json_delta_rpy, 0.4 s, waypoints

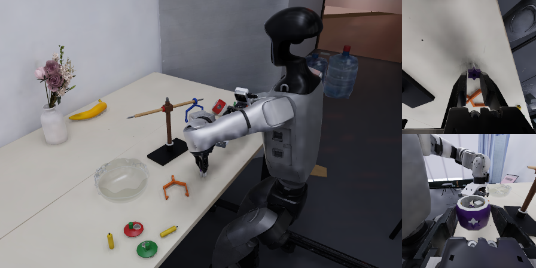R 198 -36 132, -7 100 0, 100 7 -6, 60. L 211 124 34, -6 -2 -100, -84 53 4, 21. Camera -264 889 718, 46 -72 -52, -84 -54 0

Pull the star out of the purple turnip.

{"right": {"position": {"x": -0.2, "y": 0.3, "z": 0.1}, "rotation": {"roll": 0.0, "pitch": -0.1, "yaw": 0.0}, "grip": 0.52}, "left": {"position": {"x": 4.6, "y": 0.6, "z": -0.3}, "rotation": {"roll": 0.1, "pitch": -0.7, "yaw": 0.0}, "grip": 0.10}}
